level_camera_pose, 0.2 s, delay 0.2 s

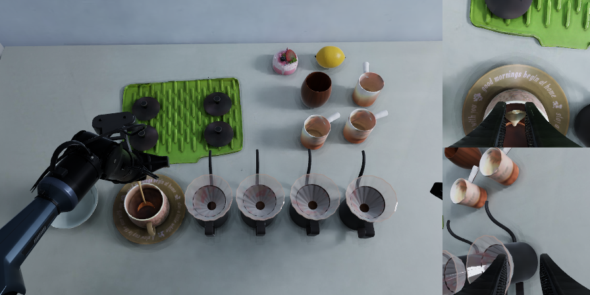R 380 680 236, -30 76 57, 83 51 -24, 27. L -211 728 311, -1 96 27, 99 -2 10, 17. Camera 862, -4 90 44, 100 4 0
R595670309470576557583551476027 L447682328499596527599498510017

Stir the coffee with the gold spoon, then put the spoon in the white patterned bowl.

R595670309470576557583551476028 L447678323500580560600498503000
